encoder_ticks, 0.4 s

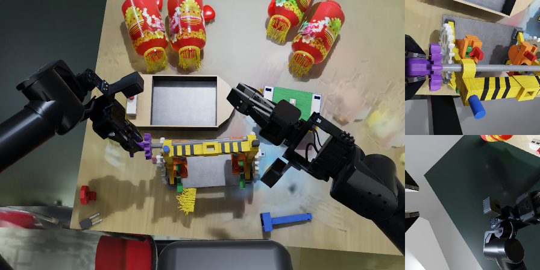R joints -2 -45 18 -130 88 -22 4, 423 -52 408, 60 80 -3, -56 44 70, 26. L joints -64 50 -86 -88 37 40 -74, 376 187 176, -44 -52 -73, -84 -6 54, 23. Camera 155 20 1162, 24 0 -97, 0 -100 0
2028,1533,2249,566,3051,1796,2089,26,1318,2616,1066,1042,2473,2507,1210,23

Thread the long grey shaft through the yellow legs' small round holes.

2028,1533,2249,566,3051,1796,2089,27,1319,2601,1069,1040,2478,2520,1220,0
